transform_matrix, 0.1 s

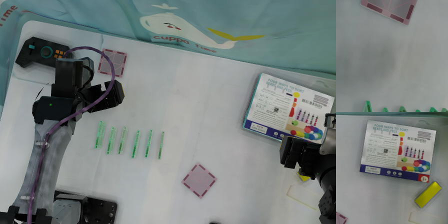R 279 -271 303, 47 0 -89, 3 -100 2, 93. L 311 227 102, 30 -18 -94, 36 -89 29, 92. Camera 220 32 1087, 9 1 -100, 20 -98 1
right matrix: 0.885 0.030 0.465 0.279 0.034 -0.999 -0.001 -0.271 0.465 0.017 -0.885 0.303; gripper: 0.093
left matrix: 0.884 0.363 0.296 0.311 0.425 -0.886 -0.184 0.227 0.196 0.289 -0.937 0.102; gripper: 0.092

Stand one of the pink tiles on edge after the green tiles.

right matrix: 0.885 0.029 0.466 0.279 0.034 -0.999 -0.001 -0.271 0.465 0.017 -0.885 0.303
left matrix: 0.858 0.181 0.481 0.349 0.236 -0.970 -0.055 0.233 0.456 0.161 -0.875 0.106; gripper: 0.093
